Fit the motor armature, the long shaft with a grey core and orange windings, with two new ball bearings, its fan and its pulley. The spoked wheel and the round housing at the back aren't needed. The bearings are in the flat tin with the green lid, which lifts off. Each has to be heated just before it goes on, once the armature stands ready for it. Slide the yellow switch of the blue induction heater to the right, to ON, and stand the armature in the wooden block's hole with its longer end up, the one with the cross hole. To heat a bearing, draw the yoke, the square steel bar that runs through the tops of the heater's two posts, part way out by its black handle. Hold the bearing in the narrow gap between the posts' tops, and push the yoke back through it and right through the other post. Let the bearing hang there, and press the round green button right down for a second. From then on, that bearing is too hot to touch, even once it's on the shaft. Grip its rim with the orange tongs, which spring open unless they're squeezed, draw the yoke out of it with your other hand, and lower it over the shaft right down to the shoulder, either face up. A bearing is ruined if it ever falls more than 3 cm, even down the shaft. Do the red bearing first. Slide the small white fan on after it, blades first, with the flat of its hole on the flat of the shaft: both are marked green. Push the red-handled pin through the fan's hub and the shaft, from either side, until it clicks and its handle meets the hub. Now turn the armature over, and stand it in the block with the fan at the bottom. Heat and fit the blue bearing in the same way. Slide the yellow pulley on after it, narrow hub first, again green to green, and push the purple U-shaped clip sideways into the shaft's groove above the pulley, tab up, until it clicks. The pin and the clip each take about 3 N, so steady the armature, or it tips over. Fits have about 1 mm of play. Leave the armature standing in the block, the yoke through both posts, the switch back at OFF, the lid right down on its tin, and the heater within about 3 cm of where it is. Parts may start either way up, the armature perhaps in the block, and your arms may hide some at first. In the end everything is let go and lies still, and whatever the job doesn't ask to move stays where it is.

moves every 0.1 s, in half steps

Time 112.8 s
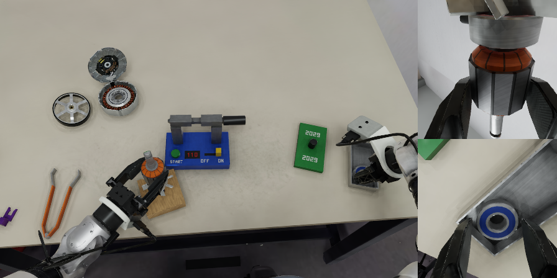C561 R584672321487597519581500559048e581616270 L477644313560499580420502560044e436616247

R499516496 L503516497
R499510498 L501516496
R499506498 L503520497
R499506498 L501524496e511512513
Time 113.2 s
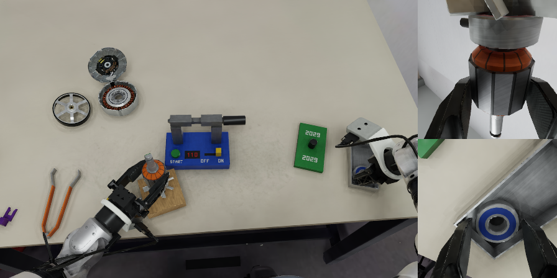C561 R584673320487597519581499559048e581616270 L477646313560498580420502560044e437618247

R499506498498500501492 L502530499e512514516
R499504498498500499492 L499530498
R499504498498500499495 L497518497
L499510498
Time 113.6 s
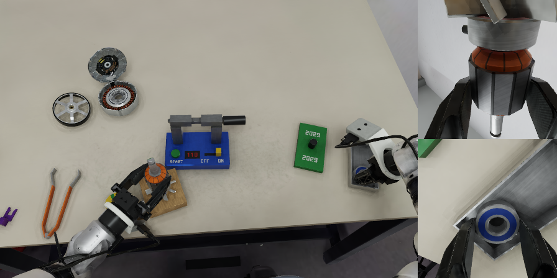C561 R584674320487598518581500559042e580617271 L477650313560498580420502560044e438620249

L499506498
L501506496
L501506496
L499506496
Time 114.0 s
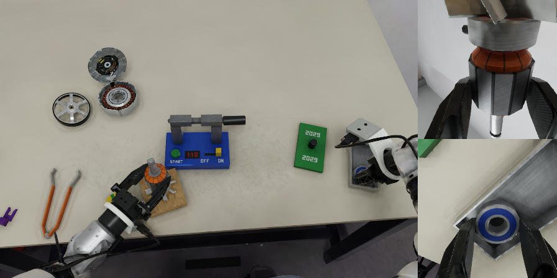C561 R584674320487598518581500558042e580617271 L477650313560498580420502560044e438620249

R500504500 L499506498
R500508500 L501506498
R500508500 L499506498
R498506499 L501504498
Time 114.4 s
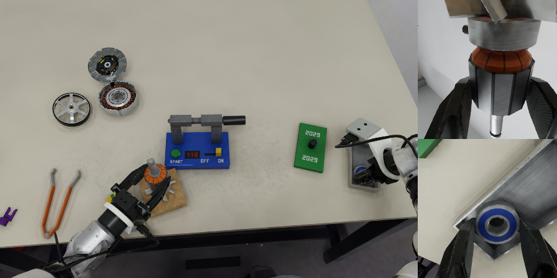C561 R584674320487598518581500559042e580617271 L477650313560498580420501560044e438620249

R499506498500500500460 L501504498
R499506498500500500460 L500504500
R499506498500500500460 L498504499
R501506498 L500504500
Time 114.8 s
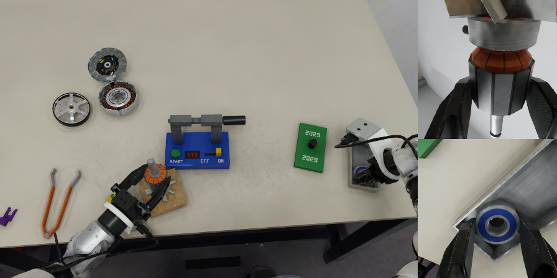C561 R584674320487597518581500559042e580617271 L477650313560498580420501560044e438620249

R501506498
R501506498
R499506498
R499506498
R499506498
R499506498
R501506498
R501506498
R499506498
R499506498
R499506498
R501506498
R501506498
R499506498
R499506498
R499506498
R501494498 L500502500500500500517
R501482498 L500502500500500500517
R501466496 L501502498500500500516
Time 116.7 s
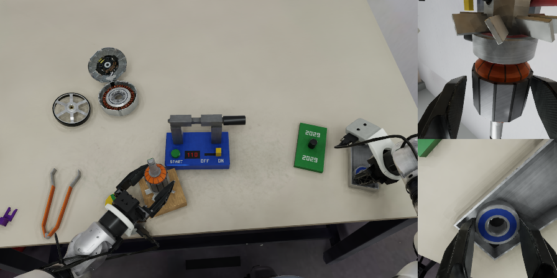C561 R584673320488598517581499559042e581616270 L477652313560501580420502560058e438620249

R502454499 L499484502506500500500
R489450503504500507490 L499486502506500500500
R476454504505500512490 L499490502
R440454501509496527490 L495484495
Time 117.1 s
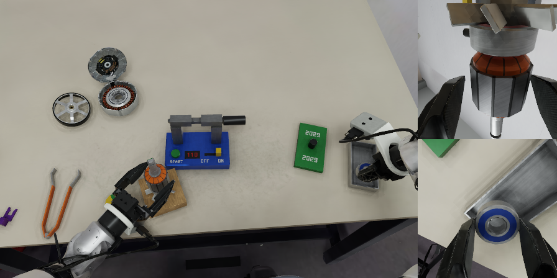C561 R583667319485597518581502559042e582613269 L477650313560499580420501560060e438620249

R411452500514492541490 L491480487
R369442497519488561490 L482468475499500496500
R343428501523486572490 L480460464498500493500
R326418500525484579490 L481458460492498483500
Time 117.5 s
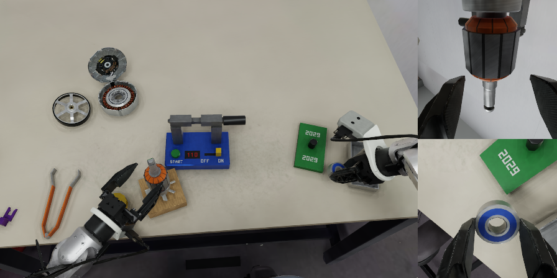C561 R562661317453586522573523564042e585614264 L472645309558499581419502558060e435615244

R324412502529484580490 L490464458486498474500
R325412498529484580490 L496468460472494458500
R329408497529484580490 L496468460462490449500
R332406496529484580490 L506470462451492442500
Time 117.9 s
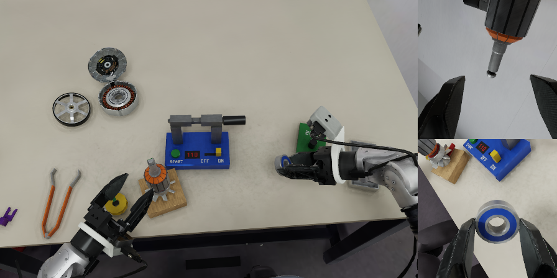C561 R532650316418552526552544573042e582624263 L470638302554499584420529552060e432608237

R339410493527484577490 L515474467448492439500
R359420492524486568490 L527480476442494437500
R382430492522488557490 L534486480440494437500
R419450493515492539490 L544490489440494437500
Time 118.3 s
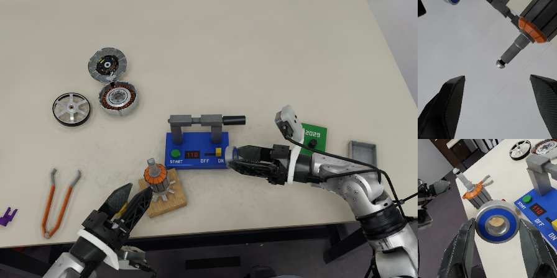C561 R508639315404514523527552581042e573637265 L473634299549508587434568531060e431601231

R445462496514494526490 L549496494437492438500
R474476497509496513490 L555498504437490440500
R488482499506498508490 L558500509436488442500
R497486497505498503490 L566504515438486443500
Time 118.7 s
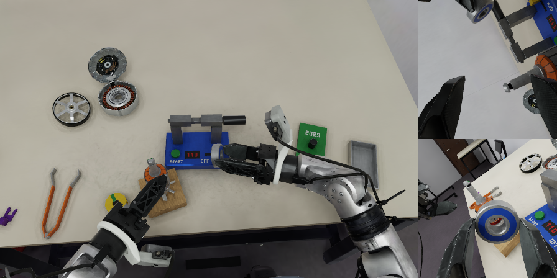C561 R503637315403506523523551583042e570639266 L481633300548522585461592499060e432599233

R499484498505498503490 L572504519438484443500
R499486498505498503490 L572504527443480442500
R497486497503498503490 L568502532445478442500
R499486498 L560498532453482449500
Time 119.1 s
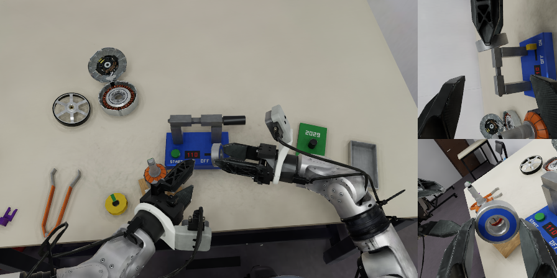C561 R503636314403505522522550584042e570639266 L495634304549534580494593464060e434602246

R498490499 L547496533462486457500
R500494500 L532494527475492469500
L524492521485496478500
L512492509495498488500
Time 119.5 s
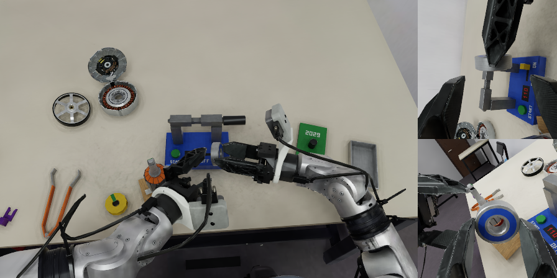C561 R503635314403505522521550584042e570639266 L500634309551538577511586450060e438605252

L509492504498500493500
L506492502
L506492502
L504492499
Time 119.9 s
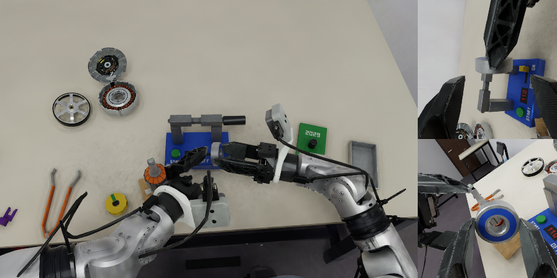C561 R503635314403505522521550584042e570639266 L501634309551538577513585449060e438606253

L504492501
L504494501
hold
hold
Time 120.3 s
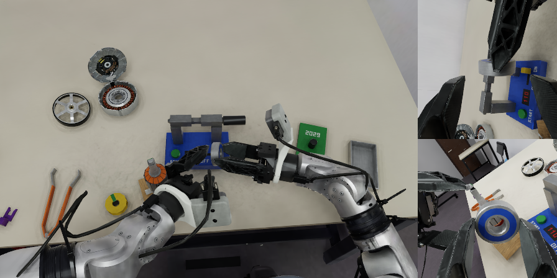C561 R503635314403505522521550584042e570639266 L501633309552537577513585450060e438606253

hold
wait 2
L504506507
L509510515
L516516527
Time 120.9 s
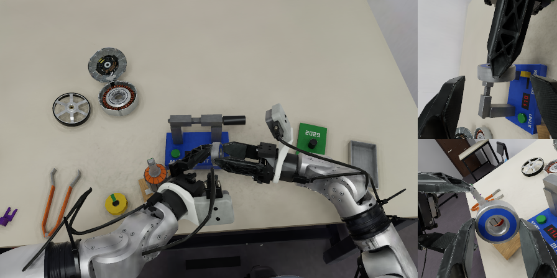C561 R503635314403505522521550584042e570639266 L503634310553537577514585449060e439607255

L520520536500500500500
L518518536
L510514532
L504508517
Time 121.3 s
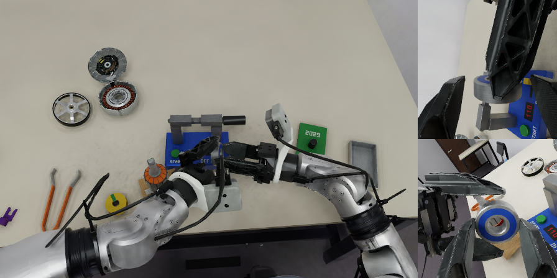C561 R503635314403505522521550584042e570639266 L506637316553537576514585449060e443609259

L500504508
L498500501502500501460
L500500500502500501460
L500500500502500501460
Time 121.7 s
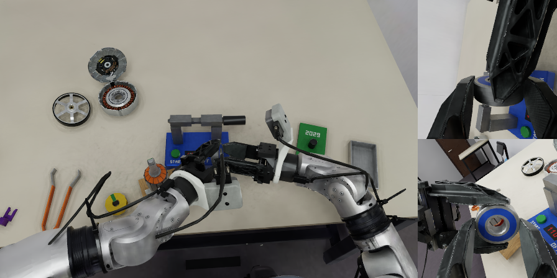C561 R503635314403505522521550584042e570639266 L506637316552537577515585449042e443609259

L500500500501500502460
L500500500501500502460
L500500500501500502460
hold
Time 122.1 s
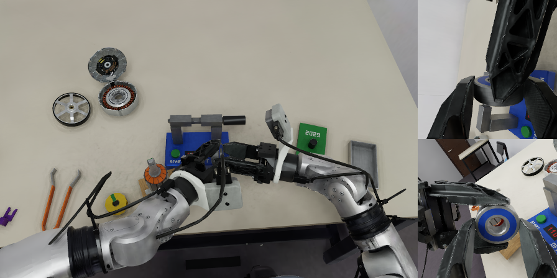C561 R503635314403505522521550584042e570639266 L506637316552537577514585449042e443609259

hold
hold
hold
R500498500502500501515
R500498500501500502514
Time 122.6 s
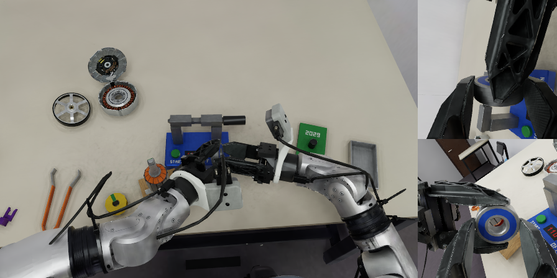C561 R503635314403504522521550584048e570639266 L506637316552537577513585450042e443609259

R500498500500500500513
L502496501
R499504498 L502496501
L502496501
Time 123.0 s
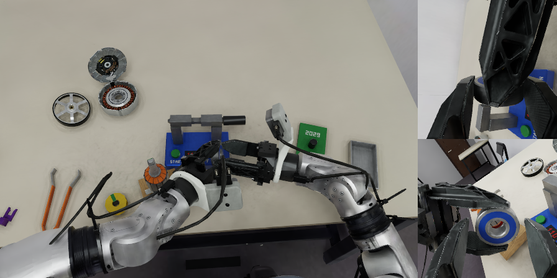C561 R503635315403505522522550584055e570639266 L506637316552538577513585449042e443609259

R512502495 L499496502
R525500492 L499496502
R546500489499500502483
R559498486501502504483
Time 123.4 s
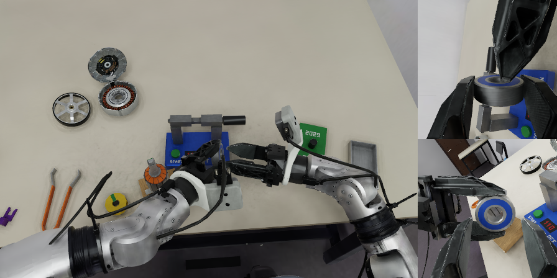C561 R508636313403505522522550584044e572639263 L506637316552537577513585449042e443609259

R551498495499508510489 L495500511495498503490
R536496503500512516500 L491502520488498505490
R525504517488522530500 L482506547476494512490
R525514525478532538500 L475508566466492518490
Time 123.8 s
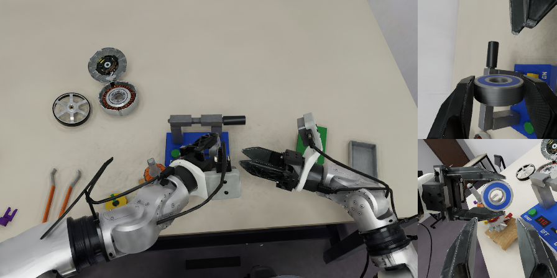C561 R514636314405495531523556579038e573641258 L505637321549546574509582443042e445606261

R517524538462538544500 L467510578461488523490
R511528544451538545500 L461512579458486526490
R503534550441534545500 L459526564459490524490
R501542554434530541500 L454536550460492521490
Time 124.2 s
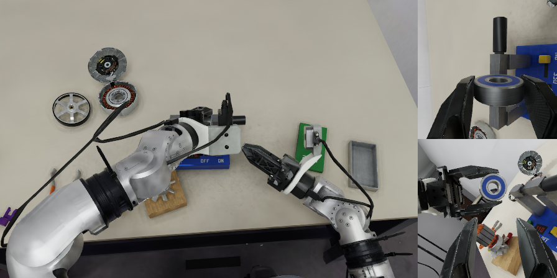C561 R516641322418483555520582554038e566648254 L500640333538569562501567425042e454601268

R497544561428526537500 L456536534469494515490
R497542567428522537500 L465528524477496509490
R498538562434516530500 L476516512488498505490
R500536556442512524500 L486506507
